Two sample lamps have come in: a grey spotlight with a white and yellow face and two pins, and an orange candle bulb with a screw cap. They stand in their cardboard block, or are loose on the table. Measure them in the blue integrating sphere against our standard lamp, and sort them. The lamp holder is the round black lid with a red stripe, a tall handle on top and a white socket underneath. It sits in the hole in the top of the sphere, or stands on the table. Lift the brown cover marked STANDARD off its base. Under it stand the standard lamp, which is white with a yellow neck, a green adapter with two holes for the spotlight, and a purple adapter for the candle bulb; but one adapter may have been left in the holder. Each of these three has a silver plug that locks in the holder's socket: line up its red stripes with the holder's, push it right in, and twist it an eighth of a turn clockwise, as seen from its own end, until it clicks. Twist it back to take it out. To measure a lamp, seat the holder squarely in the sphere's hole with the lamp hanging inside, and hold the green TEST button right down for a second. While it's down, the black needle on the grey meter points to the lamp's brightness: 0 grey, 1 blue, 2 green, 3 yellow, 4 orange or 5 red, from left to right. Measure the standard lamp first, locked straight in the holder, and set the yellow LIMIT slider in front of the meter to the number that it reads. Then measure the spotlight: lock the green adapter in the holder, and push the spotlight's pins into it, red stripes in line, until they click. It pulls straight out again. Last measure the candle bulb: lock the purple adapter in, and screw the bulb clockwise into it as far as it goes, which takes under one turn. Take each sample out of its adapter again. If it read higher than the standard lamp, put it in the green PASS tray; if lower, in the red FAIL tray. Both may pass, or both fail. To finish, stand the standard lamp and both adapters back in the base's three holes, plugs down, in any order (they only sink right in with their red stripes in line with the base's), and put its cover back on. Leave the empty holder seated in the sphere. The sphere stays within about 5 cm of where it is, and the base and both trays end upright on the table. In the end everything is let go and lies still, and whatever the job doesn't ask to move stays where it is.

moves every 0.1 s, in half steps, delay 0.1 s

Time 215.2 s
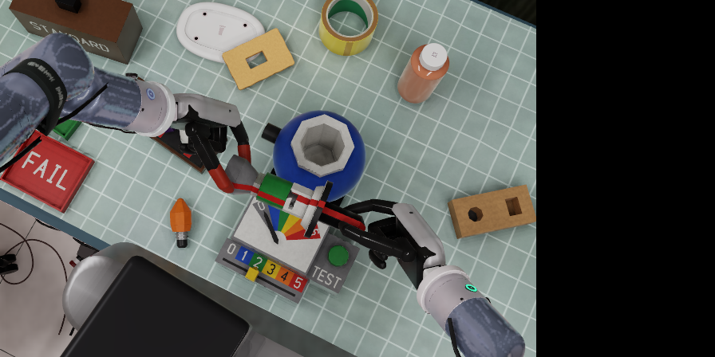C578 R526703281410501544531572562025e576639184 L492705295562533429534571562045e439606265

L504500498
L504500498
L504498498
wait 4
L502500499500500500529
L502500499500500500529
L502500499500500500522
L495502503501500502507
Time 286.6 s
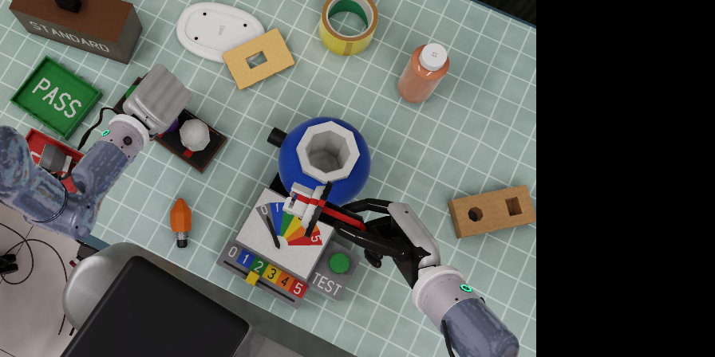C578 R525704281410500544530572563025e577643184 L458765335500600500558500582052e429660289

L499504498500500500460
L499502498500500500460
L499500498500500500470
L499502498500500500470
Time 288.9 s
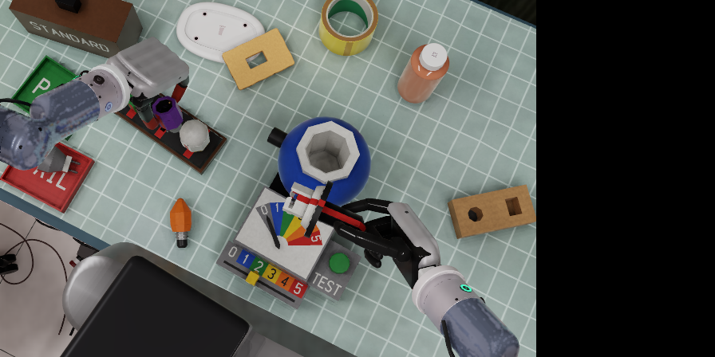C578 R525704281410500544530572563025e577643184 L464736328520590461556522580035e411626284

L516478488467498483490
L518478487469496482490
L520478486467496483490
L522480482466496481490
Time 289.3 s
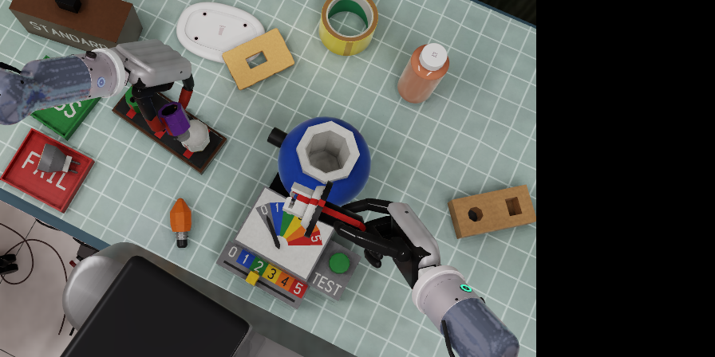C578 R525704281410500544530572563025e577643184 L467732323531573439558536573035e399633284

L523478484466494481490
L522480482465492484490
L524478481466492486490
L523480480464490486490
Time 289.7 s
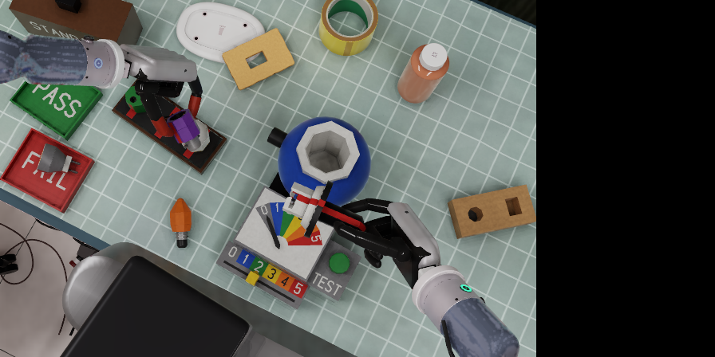C578 R525704281410500544530572563025e577643184 L471728319542552425559547565035e396641285

L523478480463488489490
L525478479464488491490
L525478479466486495490
L522480478468486498490
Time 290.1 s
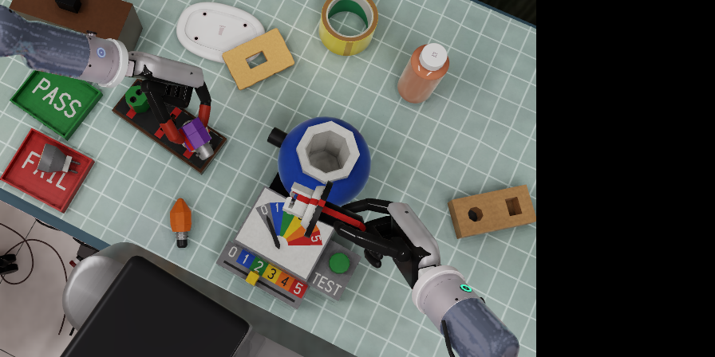C578 R525704281410500544530572563025e577643184 L475724315551531419557558558035e399644287

L522478478469486500490
L522478478468484503490
L522480478468482507490
L522480478470482508490
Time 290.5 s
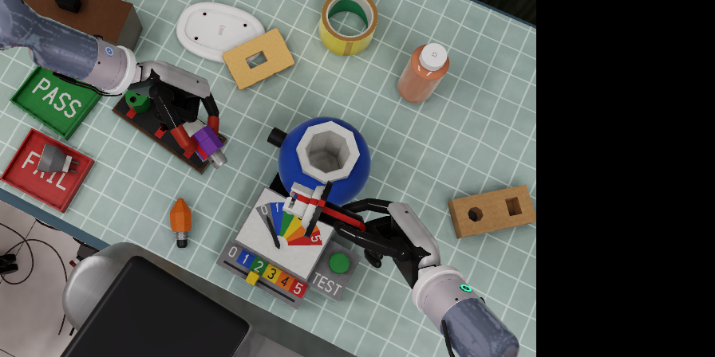C578 R525704281410500544530572563025e577643184 L481719309562509422548574547035e404643288

L521478479471482510490
L521478479472482512490
L520480477474484515490
L520480477475482517490
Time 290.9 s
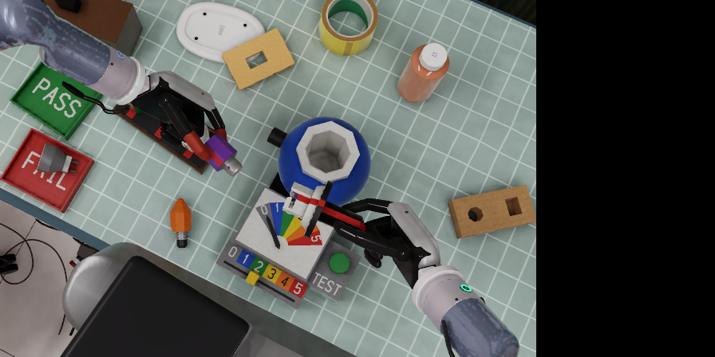C578 R525704281410500544530572563025e577643184 L484715305571500430536585537035e409640288

L521478479475482517490
L521478479475484517490
L521478479475484517490
L521478479475482517490
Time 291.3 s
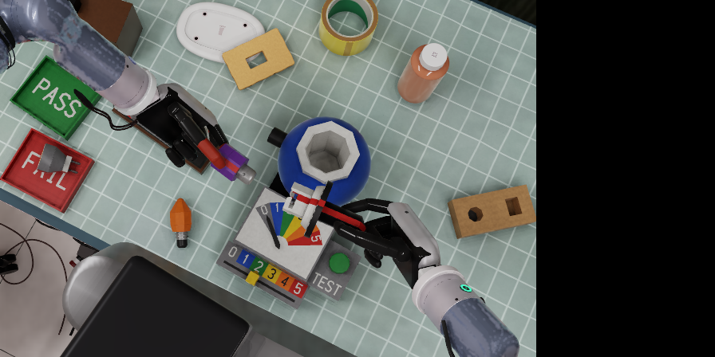C578 R525704281410500544530572563025e577643184 L489711300582497442518596521035e415635288

L521480479475482517490
L519478480475482517490
L521480479474482515490
L522480478474482515490
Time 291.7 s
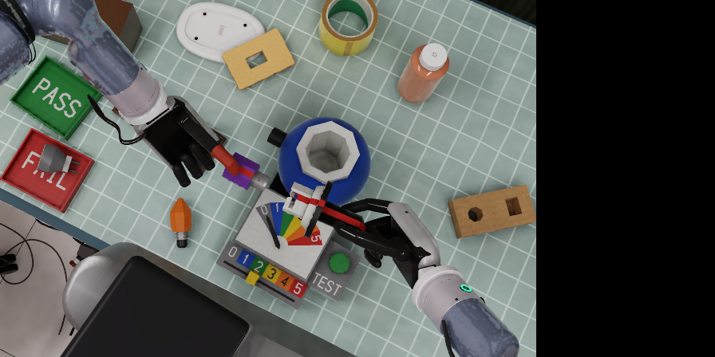C578 R525704281410500544530572563025e577643184 L492707296589498454505600505035e420632287

L513488487487492509490
L504494496
hold
hold
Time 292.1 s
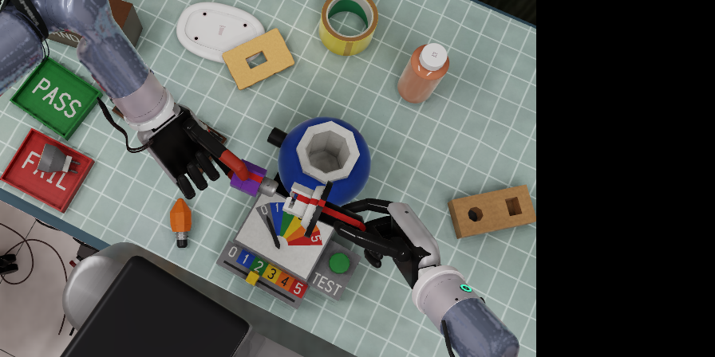C578 R525704281410500544530572563025e577643184 L494705294591499459499600497035e423632287

hold
L508500498499500498490
L513500496
L513498496498500496490
L513496496
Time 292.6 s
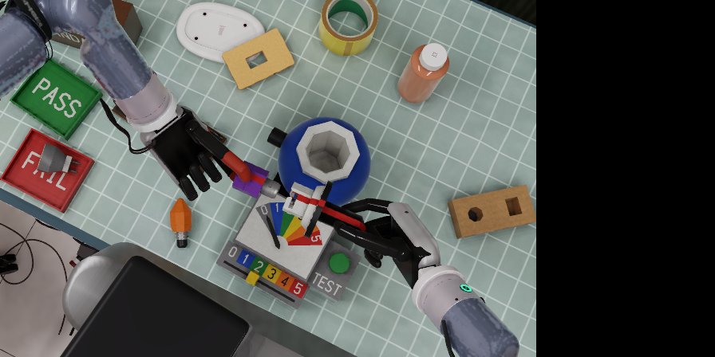C578 R525704281410500544530572563025e577643184 L495705293591499458500600496035e424632287

L513498496500498496490
L513498496
L513496496
L516496496
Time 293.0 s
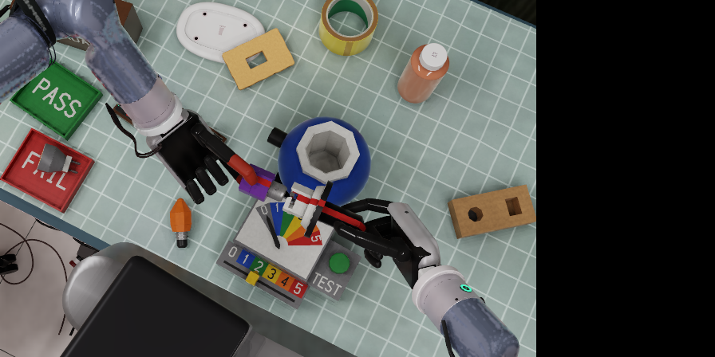C578 R525704281410500544530572563025e577643184 L497706292591497459501600496035e424632287

L513496496
L513496496
L515498495
L514498493
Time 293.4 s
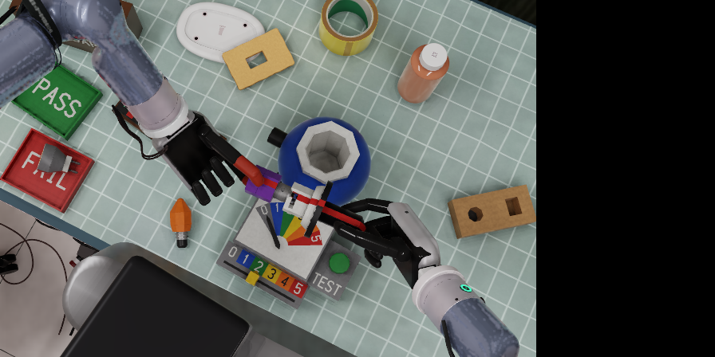C578 R525704281410500544530572563025e577643184 L499705291591497459501600496035e425632287

L515498495
L515498495
L513498496
L513498496
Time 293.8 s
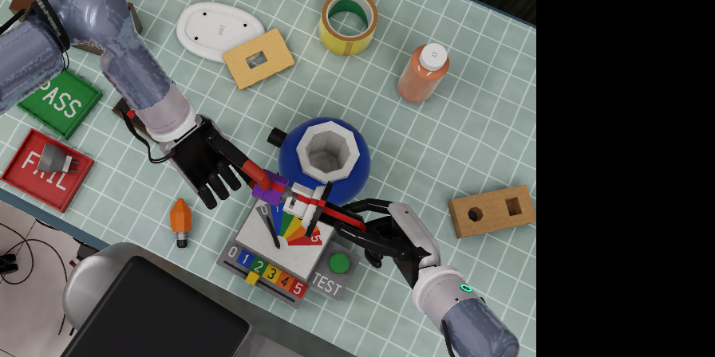C578 R525704281410500544530572563025e577643184 L501705291591497459501600496035e426632287

L515498495
L515498495
L510498497
L506498499
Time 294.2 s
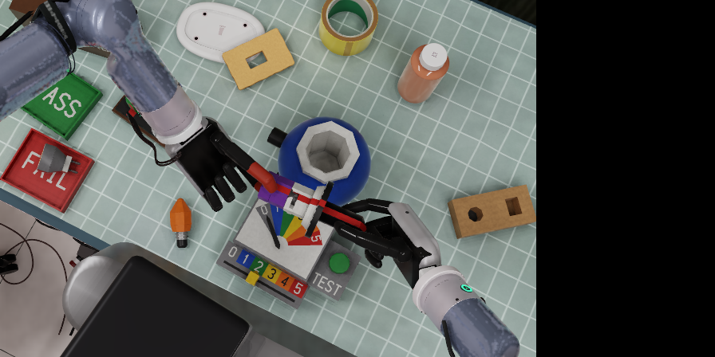C578 R525704281410500544531572563025e577643184 L503705290591497459501600496035e427632286

L506498499
L506498499
L505498497
L505498497
L506498499
L504496500
L504498500513500491490
L504500503529500486490
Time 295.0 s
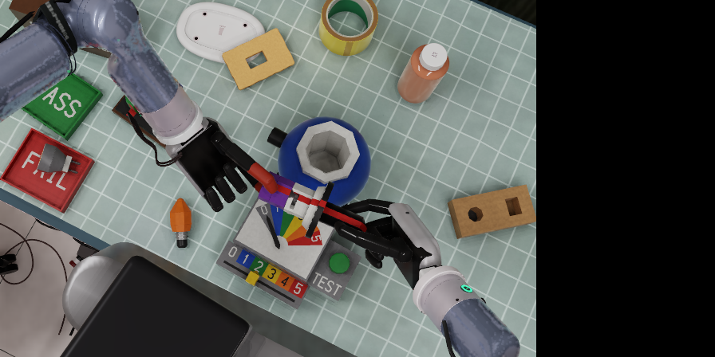C578 R525704281410500544531572562025e577643184 L503706290591497459503600500035e425630286

R498498501 L504498503535498485490
R496496502 L504496504537498484490
R496496502 L503496505537498484490
R496496502 L502496504537498484490
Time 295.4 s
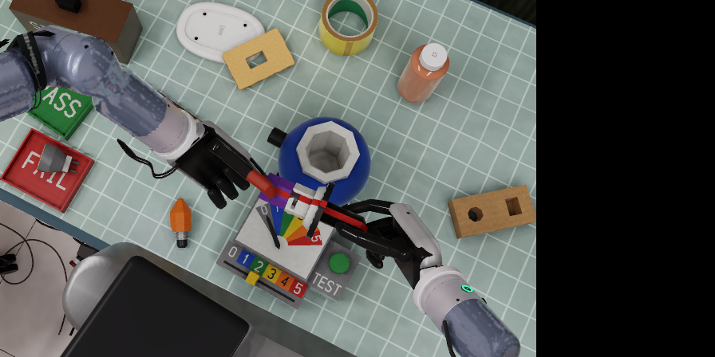C578 R526704281410500544531572562025e577643184 L504706290591498458512597522035e419622283

R496496502 L502496504538500481490
R496496502 L502496504536500482490
R496496500 L504496503534498483490
R496498500 L504494503537498484490
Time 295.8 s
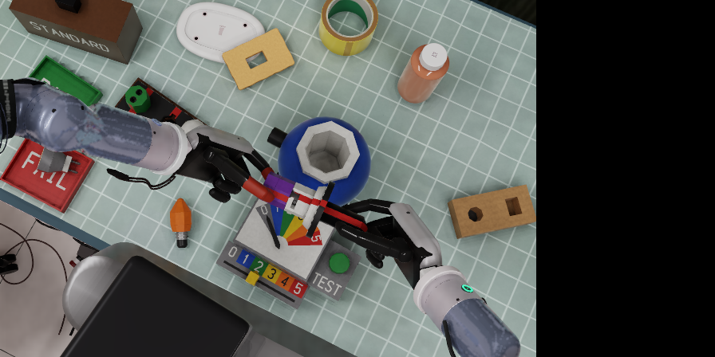C578 R526704281410500544531572562025e577643184 L504706290591498458523586545035e413618280

R496498500 L504494503537498484490
R496498500 L504496503536500482490
R496498500 L503496501522500489490
R496500500 L502496499504498496490
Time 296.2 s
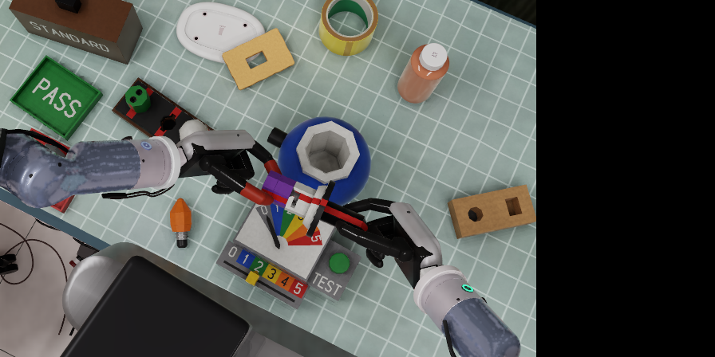C578 R526704281410500544531572563025e577643184 L504706291590499457531570564035e411618279

R496500500 L503496501
R497500499 L503496501
R497500499 L503496501
L503496501
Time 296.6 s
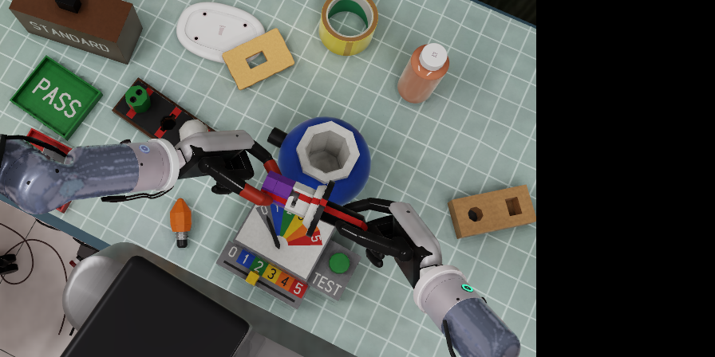C578 R526704281410500544531571563025e577643184 L504706291591499458531569565035e410618280

L503496501
L503496501
L503496501502500499528
R496500497 L503496501502500499528
R496500497 L503496501502500499519
R504502500 L500500500500500500506
R504502500
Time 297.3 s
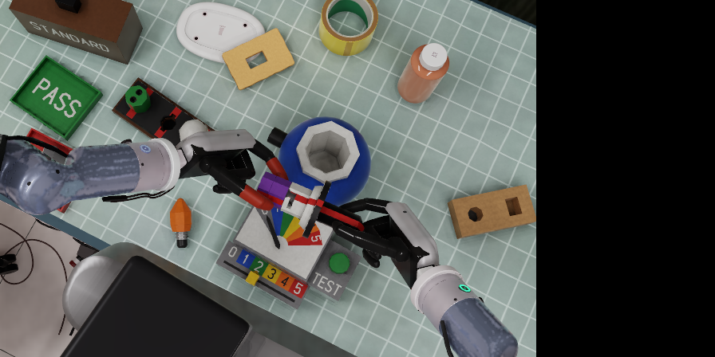C578 R525703281410499544530572563025e577643184 L504705291591499458532568566052e410618280

hold
hold
L472506512504504500500
L446510522507508501500
L448510526507506501500
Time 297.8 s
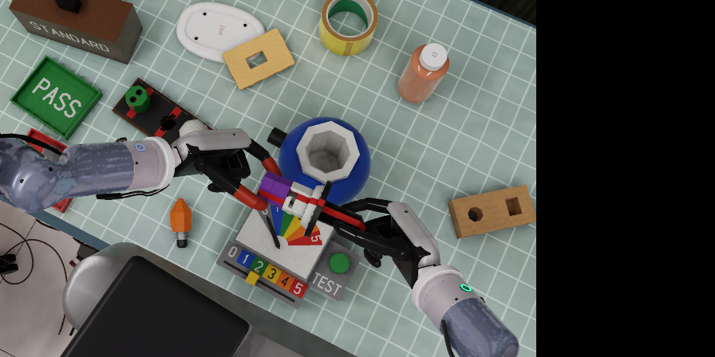C578 R525703281410500544530572563025e577643184 L499707293589500455533567566052e405621280

L468514512515514499500
L476520501522524500500
L479524497525526501500
L479524499525524501500
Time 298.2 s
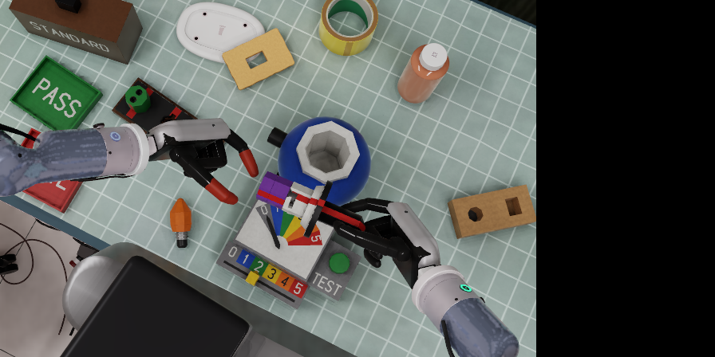C578 R525704281410500544530572563025e577643184 L493710294582508443543557570052e394628280

L479524497524526499500
L479524497526526498500
L479524499526524498500
L479522499524524499500
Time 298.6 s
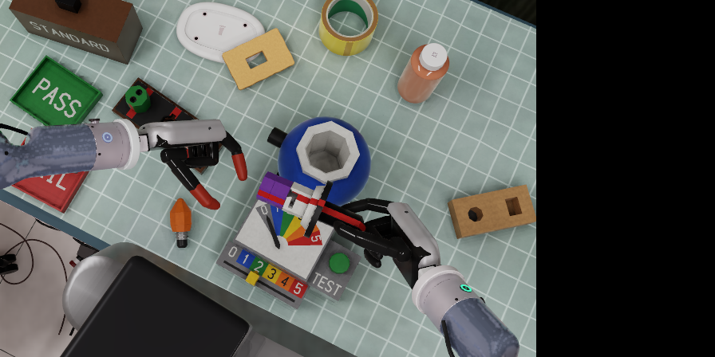C578 R525704281410500544530572563025e577643184 L488715293571519432555545571052e386638279

L479522499524526499500
L479522499524526499500
L481522498524524499500
L481522498524524499500
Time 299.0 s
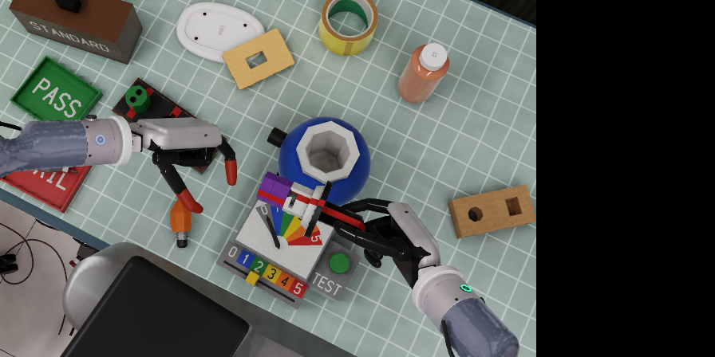C578 R525704281410500544530572563025e577643184 L483720293557534425568532566052e378652276

L480522496524524499500
L479522499522524500500
L479522499522524500500
L481522498524524499500
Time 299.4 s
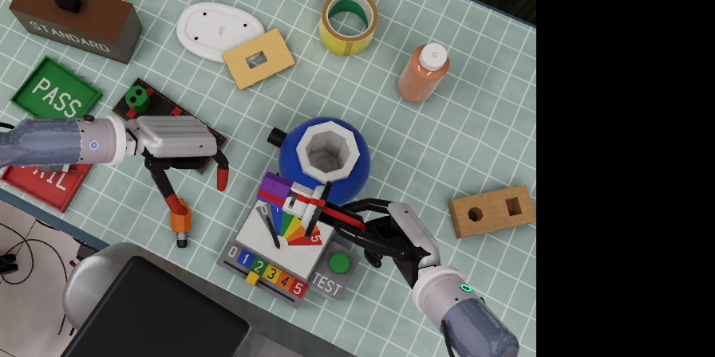C578 R525704281410500544530572563025e577643184 L478726293539551424582519555052e375665271

L480522496521524498500
L480522496521524498500
L480522496522524500500
L479522495522524500500
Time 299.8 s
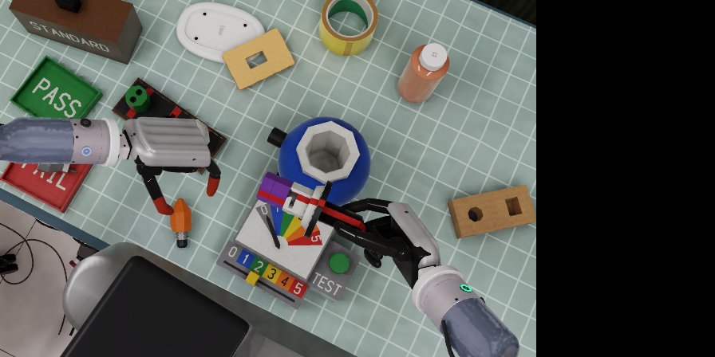C578 R525704281410500544530572563025e577643184 L473731292525566429591510541052e374673268

L480522496524524499500
L480524496524524499500
L479522495522524500500
L478522495522524500500
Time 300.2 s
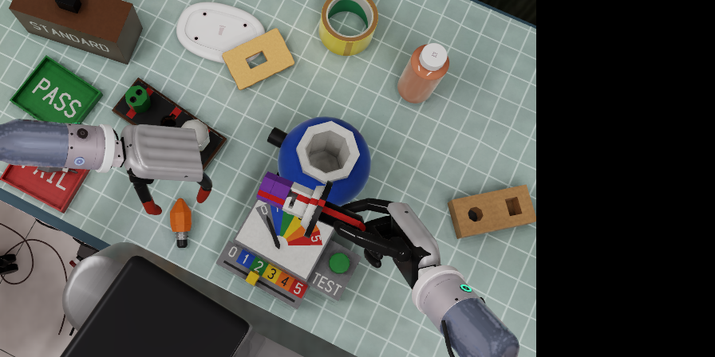C578 R525704281410500544530572563025e577643184 L469736291512579440597504524052e374678265

L479532497522524500500
L481542498522524500500
L488556499515516499500
L496568502506508499500
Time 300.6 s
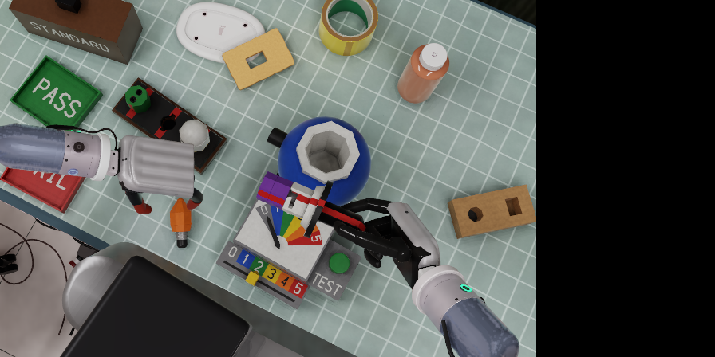C578 R525704281410500544530572563025e577643184 L465744292503588453600500508053e376683264

L499570503503506501500
L501544497
L504534498
L503536501
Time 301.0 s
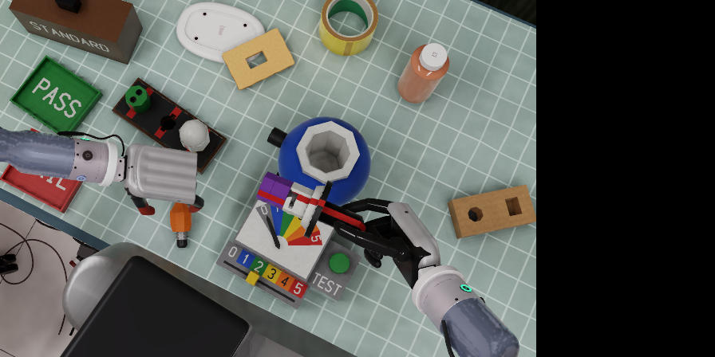C578 R525704281410500544530572563025e577643184 L465754293502589455600501505053e380689263

L502536499
L504530498
L504524498
L504518498
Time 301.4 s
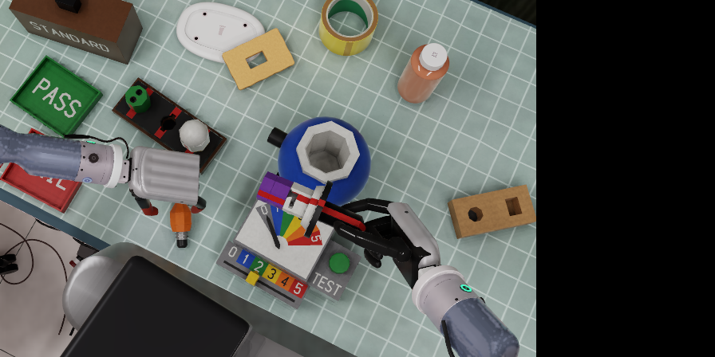C578 R525704281410500544530572563025e577643184 L465760294502589455600501505053e383691263

L504516498
L503516496
L501516497
L501516497
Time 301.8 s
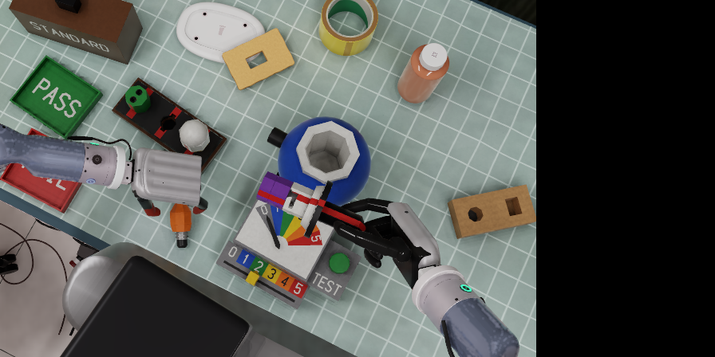C578 R525704281410500544530572563025e577643184 L465763294502589454600501505053e384693263

L502510499
L503504496
hold
hold
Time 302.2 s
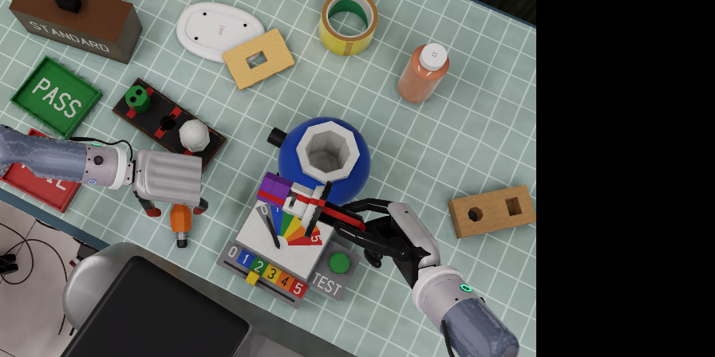C578 R525704281410500544530572563025e577643184 L465764294502589454600501505053e385694263

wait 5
L499514498
L499526498
L498528496
L500522496
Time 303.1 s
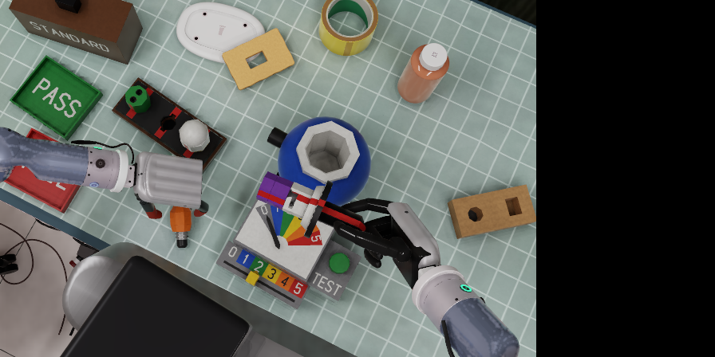C578 R525704281410500544530572563025e577643184 L465768293502589454600501505053e386695263

L499518498
L499512498
L501510497
L502512499
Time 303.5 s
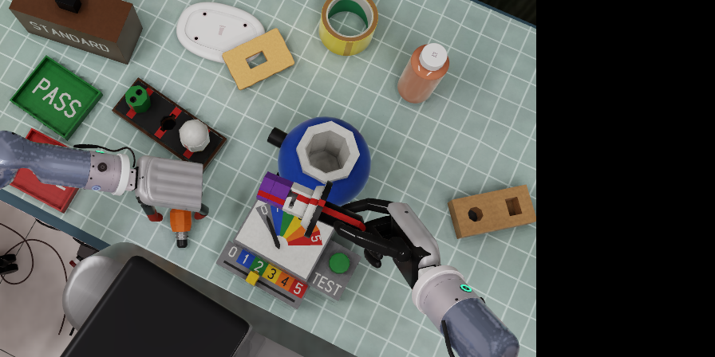C578 R525704281410500544530572563025e577643184 L465771293501589454600501505053e388696262

L502514499
L502510499
L500504500500500500460
L500500500500500500460
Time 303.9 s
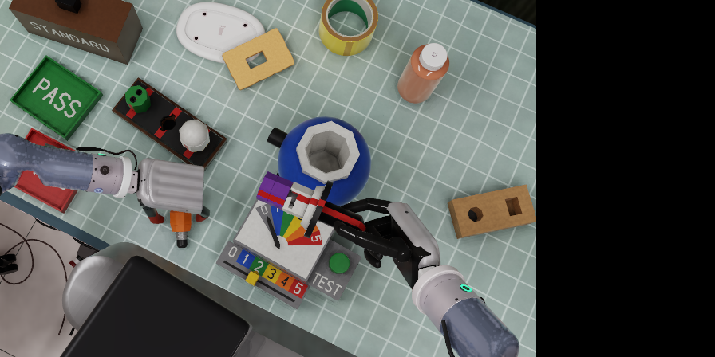C578 R525704281410500544530572563025e577643184 L465774293501589454600501505043e389697262

L500498500500500500471
L501498502500500500471
L499500503501500502471
hold
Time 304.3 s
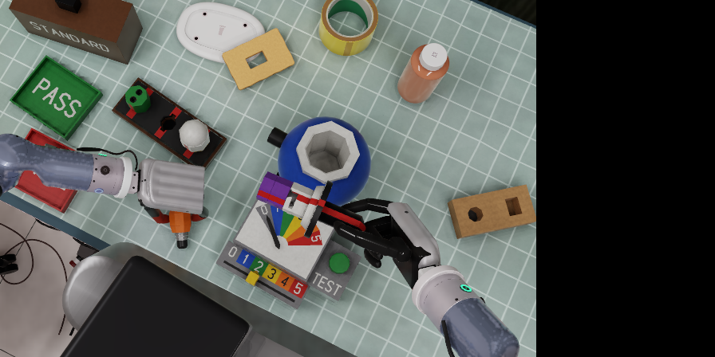C578 R525704281410500544530572563025e577643184 L465774292501589454600501505034e389697262

hold
hold
hold
R503500501509502496490 L500486500
R505500502518504491490 L501472497
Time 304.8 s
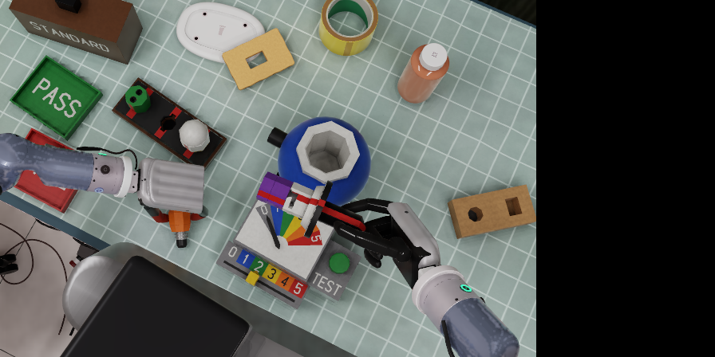C578 R525704281411500545531570564025e577642184 L465773292501589454600502505034e388696263

R504500500519504488490 L501450497
R503500501517502489490 L503436496
R498498501517498489490 L504432498
R497498499516496488490 L503432496
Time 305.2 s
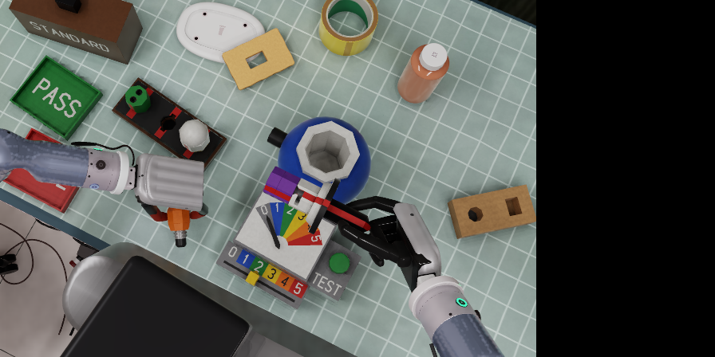C578 R526704281412499548538561570025e576640181 L466761291501588453600502505034e382690263

R499500498515498490490 L503430496501498502490
R501500497514500493490 L503428496
R499500498509500496490 L500454500
R498500501513500494490 L505454502493492508490
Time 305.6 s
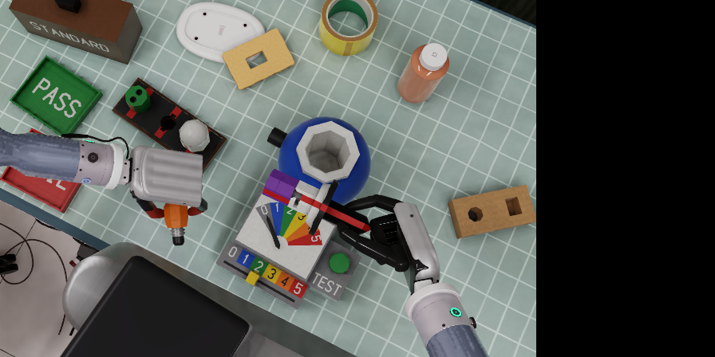C578 R527704281412500548541552575025e578651176 L467748291501589454600502506034e377681266

R497498499518500491490 L513440503485480514490
R499500498513500494490 L512450507494488510490
R500498500515500495490 L508468507493488512490
R497496499521500492490 L513468505484478517490
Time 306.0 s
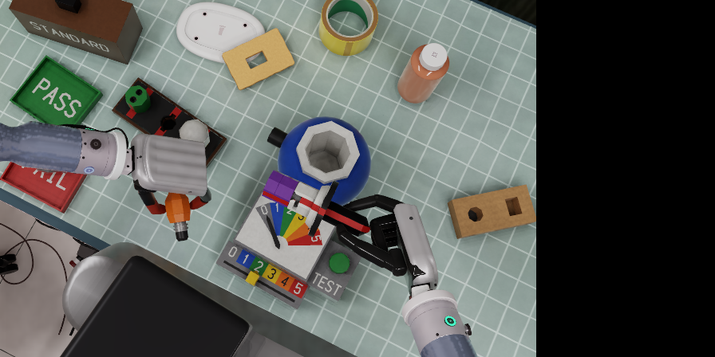C578 R526704281412500548543543580025e578660172 L469739291500583445598511517034e377670271

R496498497522500491490 L516466510485476519490
R497498499522500489490 L512470512486478521490
R497496499522500491490 L512470512484478521490
R497494499522500491490 L514468511483478520490e545434527
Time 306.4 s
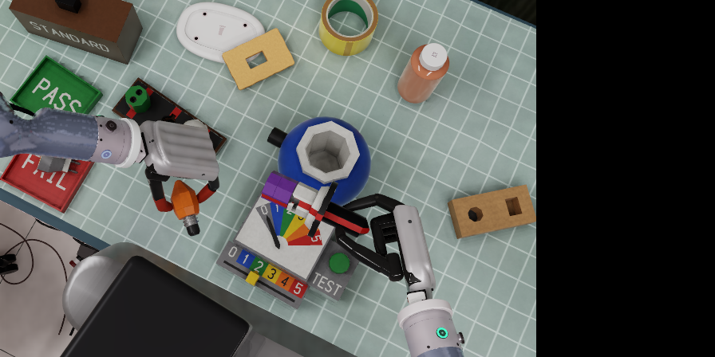C578 R526704280412500547545527585025e575674166 L472732292501574433591527532034e382655279

R499496498522500491490 L512470512483476520490e545442523
R499496498522500491490 L512470510484476521490
R499496498522500491490 L512470510484478521490
R497496499522500491490 L514468511481476520490
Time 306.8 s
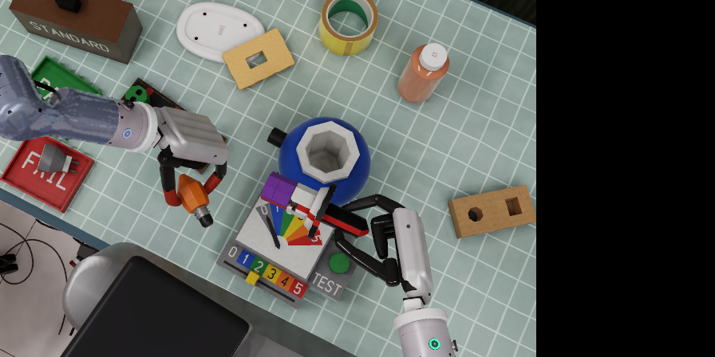C578 R526704280412499547546510588025e568686160 L476726293505564423579545542034e392642284

R497496499522500491490 L513468509480474519490
R496496497522500491490 L513468509480476519490
R498496496522500491490 L513470509481476520490
R499494498522500491490 L517470507481474520490
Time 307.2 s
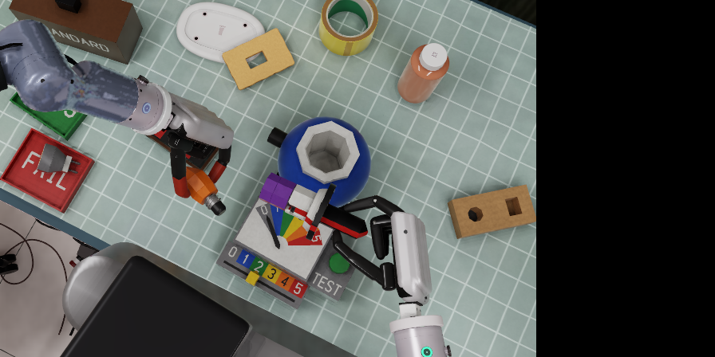C578 R525704279411499546546491588025e559697156 L479718295513552416560564548034e404635286

R499496498522500491490 L515470504478476520490
R498496496522500491490 L515468504478476520490
R499496498513500496490 L510482502487484511490
R500494500512500496490 L509486500489488510490
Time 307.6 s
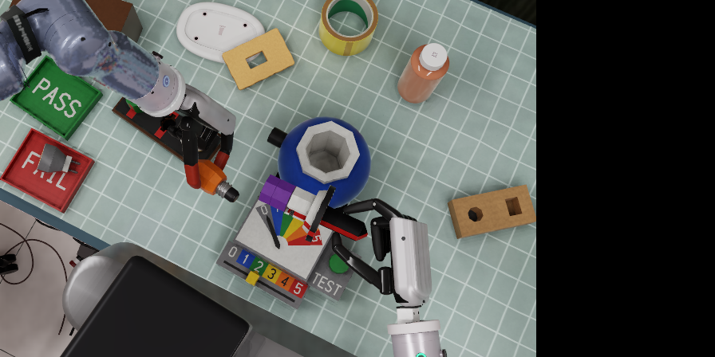C578 R525704278411498546545477586025e552703154 L482713296520544412545575548034e413633287

R497496499515500495490 L508484503486484512490
R499498498515500495490 L513480503486484512490
R499496498508500498490 L506490499492490506490
R500494500506500499490 L506492499494492505490
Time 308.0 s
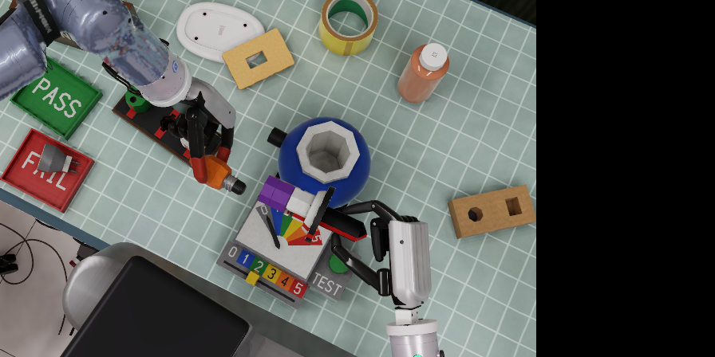C578 R525704278411497546544468584025e547707155 L483709297526538411534582546034e420633287

R498496501509500496490 L504490500492492506490
R499498498509500496490 L507488501490490507490
R499496498510500497490 L507488501490490507490
R500496500510500497490 L509488500491490509490
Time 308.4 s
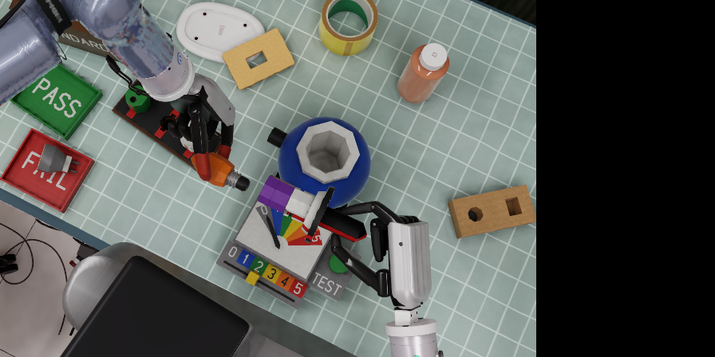C578 R525704278411498546543462582025e545708155 L484707297530534411527586543034e424633287

R500496500506500499490 L506494499494492505490
L504498498
hold
hold
